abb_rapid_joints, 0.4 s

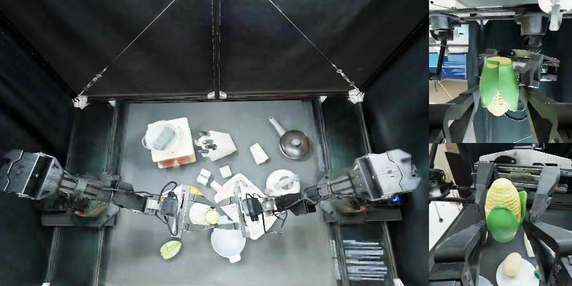R joints 9 8 46 1 -54 -1, -84 22 195, -17 99 -2, 99 17 0, 41. L joints -11 -4 53 -3 -49 2, -83 21 221, -18 -98 -3, 98 -18 -1, 50. Camera -156 4 1062, 34 1 -94, -1 -100 -1
T_ROB_R: MoveAbsJ [9.4,8.2,45.9,0.8,-54.1,-0.8], vmax, fine, tool0;
T_ROB_R: g_MoveTo 41.1;
T_ROB_L: MoveAbsJ [-11.3,-4.1,52.6,-2.8,-48.6,1.8], vmax, fine, tool0;
T_ROB_L: g_MoveTo 49.5;

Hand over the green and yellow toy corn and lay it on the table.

T_ROB_R: g_MoveTo 21.6;
T_ROB_L: MoveAbsJ [-11.5,-4.2,52.2,-2.9,-48.7,2.2], vmax, fine, tool0;
T_ROB_L: g_MoveTo 21.8;
